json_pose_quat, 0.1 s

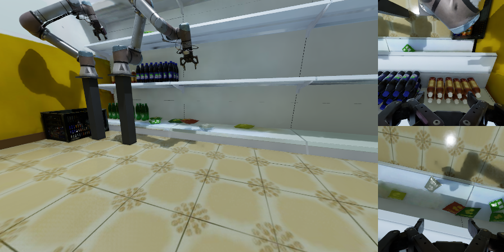R 195 -770 -410, 46 2 -89, -18 98 -8, 87. L 262 271 -36, 47 1 -88, 0 100 1, 87. Camera -991 -1208 -608, 91 35 -23, 36 -93 0
{"right": {"position": [0.195, -0.770, -0.410], "rotation": [0.235, -0.099, 0.967, -0.016], "gripper": 0.087}, "left": {"position": [0.262, 0.271, -0.036], "rotation": [0.240, 0.000, 0.971, 0.007], "gripper": 0.087}}

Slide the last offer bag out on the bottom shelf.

{"right": {"position": [0.201, -0.760, -0.508], "rotation": [0.224, -0.029, 0.974, -0.004]}, "left": {"gripper": 0.088}}
